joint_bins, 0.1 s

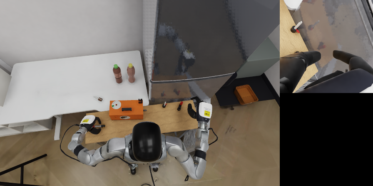R joints 45 -37 -36 -22 -15 -16 -7, 283 -313 221, 77 38 -52, 64 -35 69, 25, tips -19 103 187, -19 141 195, -18 101 111, -37 101 107, -57 105 101. L joints 19 50 28 42 41 -60 -17, 200 324 10, 0 -50 -87, 100 5 -2, 33, tips 10 96 192, 12 145 196, 12 102 112, 31 108 109, 50 113 101. Camera -112 24 1120, 46 -1 -89, -3 -100 -1

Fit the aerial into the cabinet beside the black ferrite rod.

128 128 128 128 128 128 128 68 128 128 128 128 128 128 128 128 128 128 128 128 128 128 128 128 128 128 128 127 128 127 74 128 128 128 128 128 128 128 128 128 128 128 128 128 128 128
